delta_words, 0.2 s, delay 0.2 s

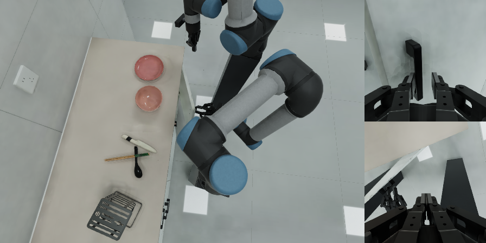R 67 899 683, 10 94 -33, 48 24 84, 1. L 104 1150 407, -89 30 35, 37 1 93, 24. Camera 1371, 0 96 27, 100 0 0

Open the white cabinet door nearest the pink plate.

R left 5 down 28 near 58 tipaway 0 close 1 L right 70 up 1 away 34 ccw 5 tipright 2 close 1
